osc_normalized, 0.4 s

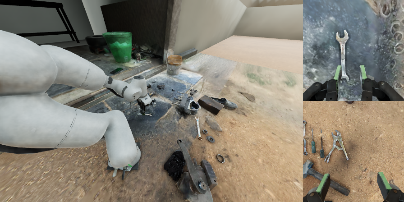R 302 -493 403, 46 0 -89, 1 -100 0, 90. L 81 569 114, 3 -1 -100, -6 -100 1, 40. Camera 151 81 714, 0 73 -69, 100 0 0

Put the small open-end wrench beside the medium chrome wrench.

[0.000, 0.000, 0.000, 0.000, 0.000, 0.000, -0.99, -0.003, 0.008, -0.128, 0.005, 0.012, -0.003, 0.08]
